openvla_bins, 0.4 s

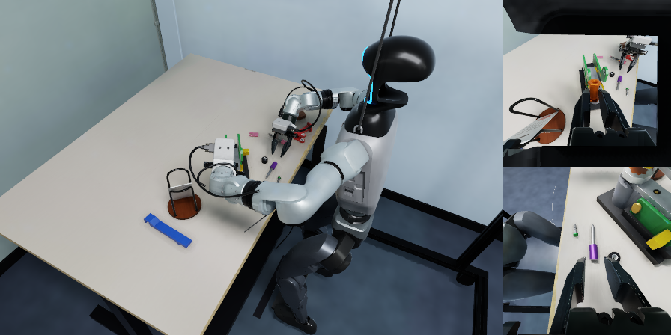R 88 -50 1142, -32 95 6, -90 -32 30, 27. L -66 -16 935, 3 -33 94, 100 6 -1, 14. Camera 843, 1 -69 -73

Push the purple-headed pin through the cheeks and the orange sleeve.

128 128 128 128 128 128 85 128 123 128 132 128 121 0
